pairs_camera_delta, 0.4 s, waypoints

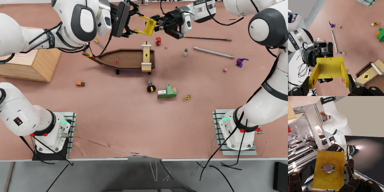R 32 -331 832, -82 44 -37, 57 56 -60, 72. L -22 -323 781, 72 -3 69, -36 84 42, 73. Camera 1027, 0 -37 -93

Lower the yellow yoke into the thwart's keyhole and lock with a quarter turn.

R: position x=+30 y=-19 z=+1 rotation rx=+0.0 ry=-0.9 rz=-0.9 grip=+1 | L: position x=+0 y=+0 z=+0 rotation rx=-0.1 ry=+0.0 rz=+0.0 grip=-40
